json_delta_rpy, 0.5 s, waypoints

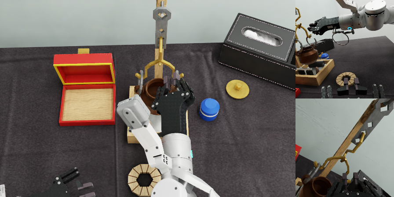R 553 -35 219, 100 1 2, -1 -81 59, 14. L 358 136 90, 28 -96 3, -95 -28 -14, 13. Camera 89 13 838, 56 0 -83, 1 -100 0

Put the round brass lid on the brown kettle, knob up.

{"right": {"position": {"x": 9.0, "y": -72.1, "z": -68.1}, "rotation": {"roll": 12.9, "pitch": 10.1, "yaw": -1.2}, "grip": 0.21}, "left": {"position": {"x": 0.2, "y": 0.2, "z": 0.1}}}
